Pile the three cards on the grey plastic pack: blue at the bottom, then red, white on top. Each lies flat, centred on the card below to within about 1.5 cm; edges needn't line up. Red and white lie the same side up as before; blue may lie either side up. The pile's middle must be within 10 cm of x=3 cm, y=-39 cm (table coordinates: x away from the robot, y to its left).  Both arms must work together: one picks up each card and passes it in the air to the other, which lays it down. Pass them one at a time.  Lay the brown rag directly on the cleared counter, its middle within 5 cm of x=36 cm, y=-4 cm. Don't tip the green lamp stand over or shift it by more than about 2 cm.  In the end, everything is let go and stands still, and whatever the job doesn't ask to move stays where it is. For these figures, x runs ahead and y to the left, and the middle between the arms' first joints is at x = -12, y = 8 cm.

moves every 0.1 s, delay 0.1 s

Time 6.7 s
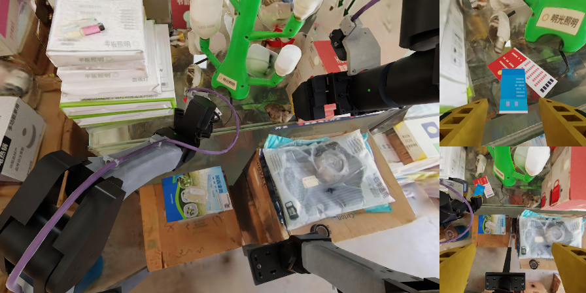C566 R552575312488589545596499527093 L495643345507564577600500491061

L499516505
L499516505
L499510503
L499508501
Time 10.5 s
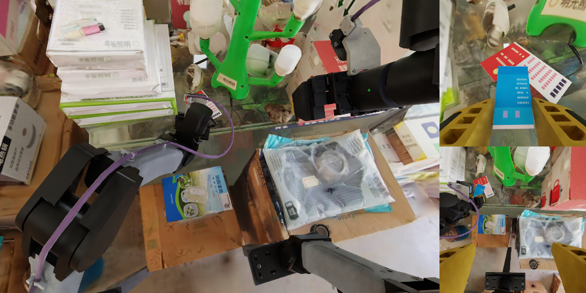C566 R552575312488589545596499527093 L495651348509560579599499490044

L499496496
L499490497
L500484499
L501476500
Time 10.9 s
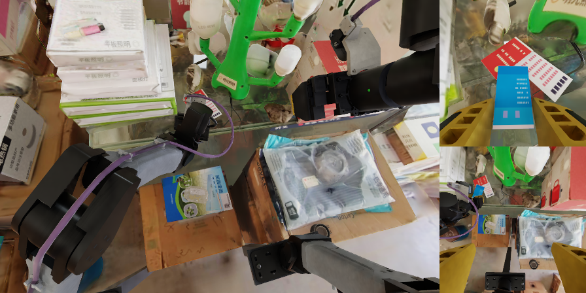C566 R552575312488589545596499527093 L494651346507563577600500490044

L503469503
L504469506504500499500
L506469510506501498500
L508469512508501497500
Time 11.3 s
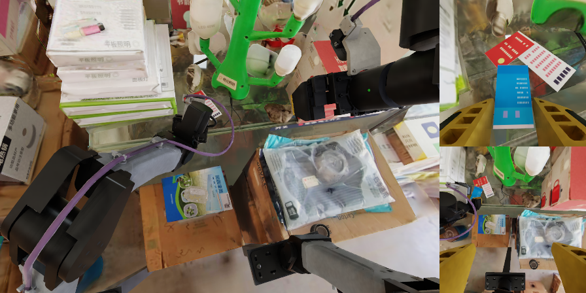C566 R552575312488589545596499527093 L493651343505568573600502491045

L509469514508501496500
L509469514509501496500
L509469514509501496500
L509470514509501496500
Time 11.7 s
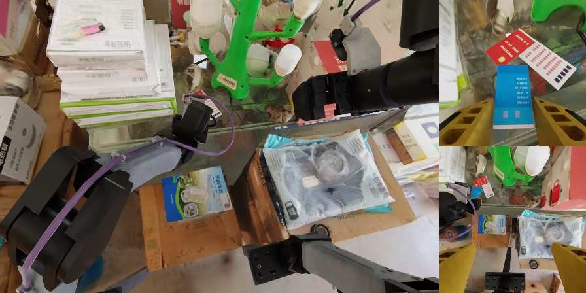C566 R552575312488589545596499527093 L492651343505569572600503490045

L509471514509501496500
L509472514509500496500
L508472514509500496500
L507475512508500496500
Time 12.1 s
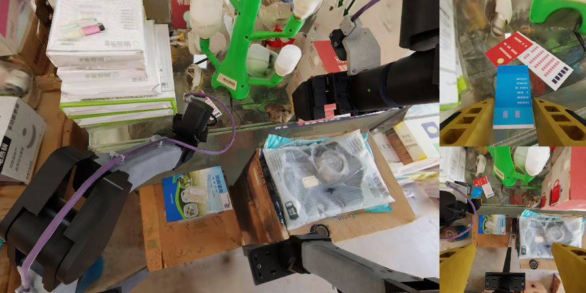C566 R552575312488589545596499527093 L493649344506568573599502490045

L505482509507500497500
L503489506505500498500
L502496504503500499500
L500500502
